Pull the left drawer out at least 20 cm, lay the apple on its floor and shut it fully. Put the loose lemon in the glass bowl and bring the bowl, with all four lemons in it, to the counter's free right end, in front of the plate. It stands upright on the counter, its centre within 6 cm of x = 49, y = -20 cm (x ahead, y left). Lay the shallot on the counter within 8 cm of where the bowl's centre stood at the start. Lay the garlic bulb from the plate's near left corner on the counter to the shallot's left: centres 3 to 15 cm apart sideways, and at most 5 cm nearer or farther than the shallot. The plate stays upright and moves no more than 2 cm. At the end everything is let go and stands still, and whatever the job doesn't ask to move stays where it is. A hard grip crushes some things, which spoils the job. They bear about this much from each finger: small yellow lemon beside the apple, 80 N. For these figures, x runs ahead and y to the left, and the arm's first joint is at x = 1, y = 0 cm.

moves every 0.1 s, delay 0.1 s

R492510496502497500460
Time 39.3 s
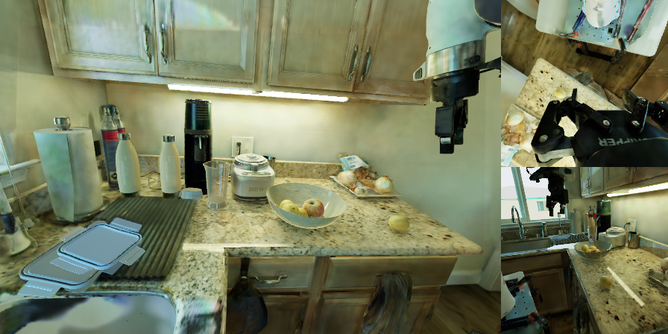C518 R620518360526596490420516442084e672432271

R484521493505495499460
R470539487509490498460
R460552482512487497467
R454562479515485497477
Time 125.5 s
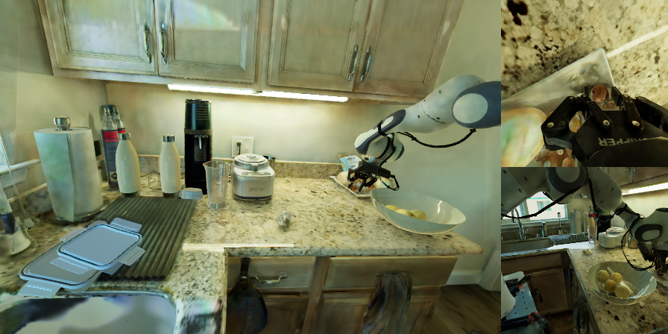C518 R648598491487597523407481531045e651486369

R499505508
R499502506501500500460
R499501503501500500460
R499500501501500500460
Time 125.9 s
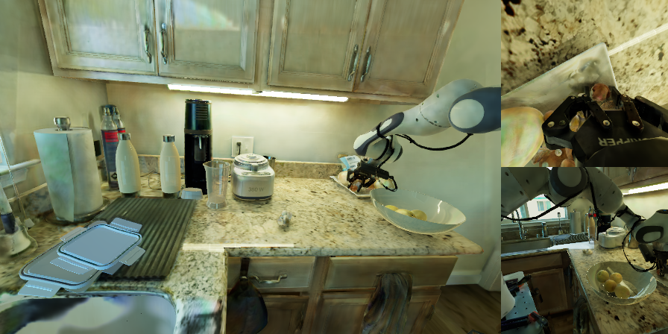C518 R648599493488596524407480531039e651489370

R499500499500500500465
R499500499500500500465
R499500499500500500465
hold
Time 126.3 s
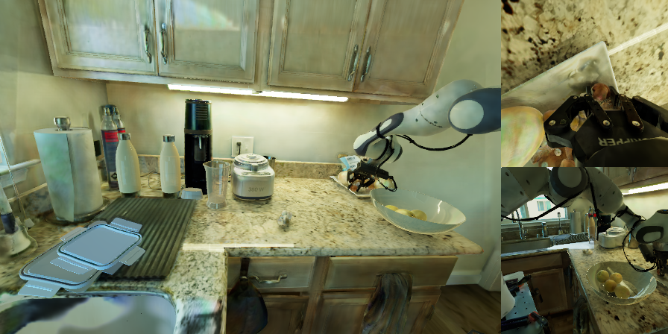C518 R648599494488596524407480531036e651489370

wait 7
R501487496
R503473493
R502459486
R502447479
R487453462
R471463447
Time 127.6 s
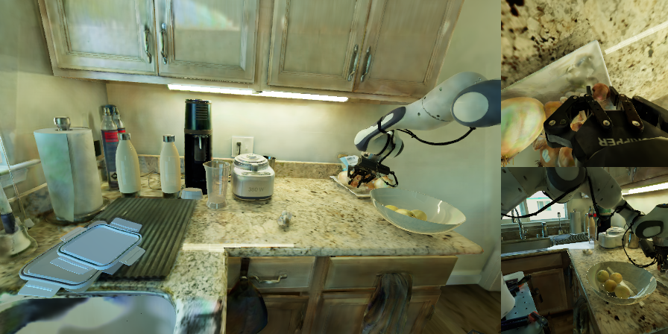C518 R647592493488596525407480530036e649483368

R455477433
R445487424
R442492421
R443492421
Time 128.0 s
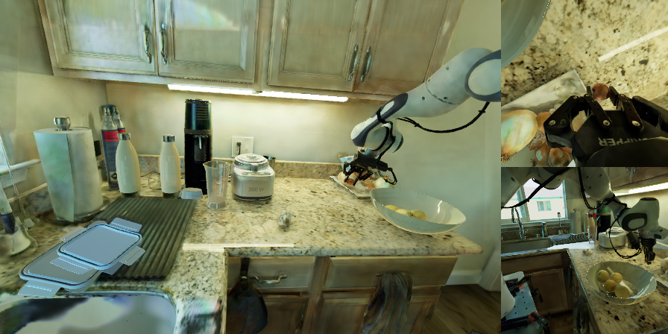C518 R632586480487596525407480530036e643470360

R445491424
R445489428
R444489433
R442489436
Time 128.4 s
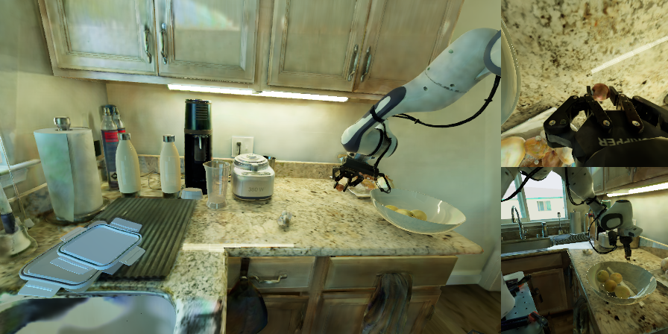C518 R610587460487596524407480530036e634462349

R441490439
R441491441e486480466
R441491444e486483468
R442492445
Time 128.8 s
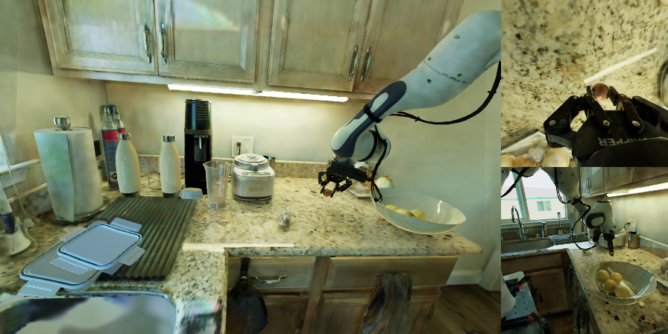C518 R588587443487596524407480530036e626457340

R441494447
R441497448
R456514460
R471530472
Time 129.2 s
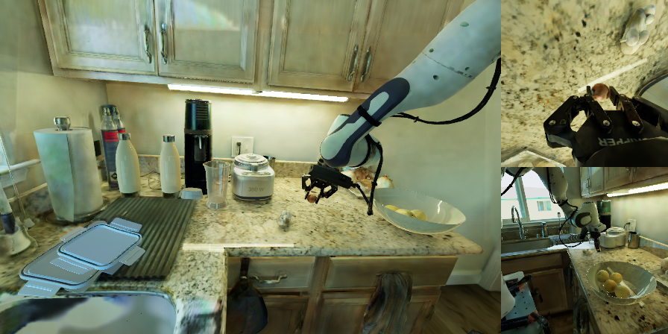C518 R566587426486596523407480530036e619457332

R491537489
R502538500
R504531506
R501523508
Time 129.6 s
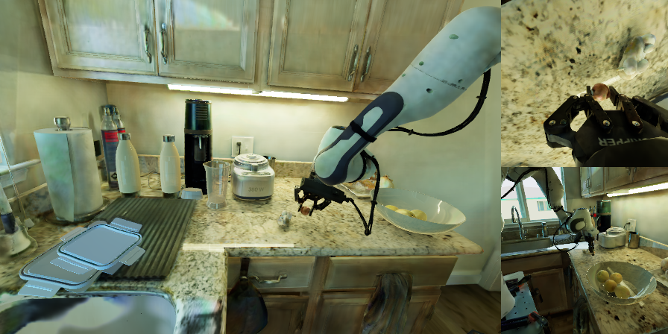C518 R561598420488596524407481530036e613461330

R498512508
R497505507
R498502506
R498502505
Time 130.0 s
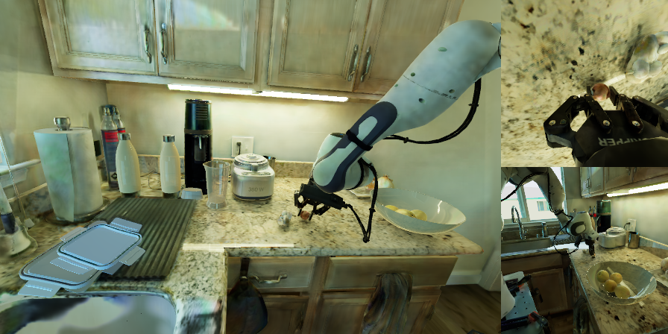C518 R562602420489596524407481531036e612464332

R499502505
R499502505
R499502504500500501518
R500502503500499501518
